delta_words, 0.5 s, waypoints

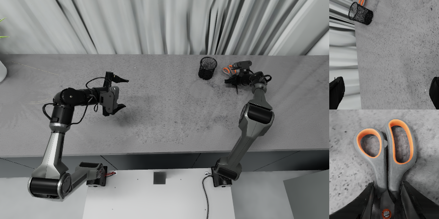R 383 870 648, -15 76 64, 98 4 18, 29. L -166 653 414, 69 58 44, -17 71 -68, 98. Camera 887, 0 89 46, 100 0 0

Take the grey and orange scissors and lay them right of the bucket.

R left 3 down 3 near 2 tipaway 1 ccw 1 close 29 L tipaway 0 open 1
